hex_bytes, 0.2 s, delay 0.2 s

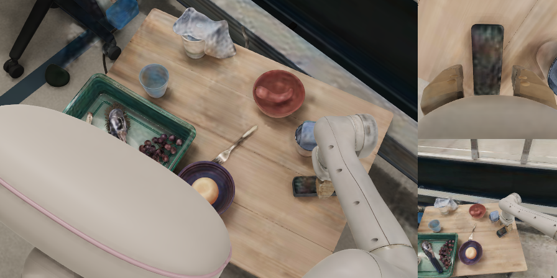R 285 1255 465, 0 100 0, -5 0 100, 70. Camera 1310, 0 91 42, 100 0 0

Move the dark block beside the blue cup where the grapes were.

7F8801878800800800765
